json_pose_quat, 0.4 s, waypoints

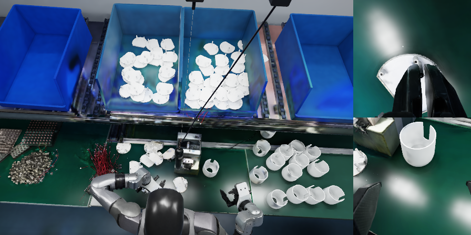R 171 -269 157, 73 35 -59, 39 -92 -6, 81. L 176 98 35, -11 -14 -98, -80 60 0, 4. Camera -112 -16 1117, 56 1 -83, 6 -100 3
{"right": {"position": [0.171, -0.269, 0.157], "rotation": [0.118, -0.877, -0.165, -0.436], "gripper": 0.081}, "left": {"position": [0.176, 0.098, 0.035], "rotation": [0.081, 0.446, -0.891, 0.041], "gripper": 0.004}}

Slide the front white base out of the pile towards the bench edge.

{"left": {"position": [0.151, 0.100, 0.034], "rotation": [0.085, 0.424, -0.901, 0.038], "gripper": 0.000}}
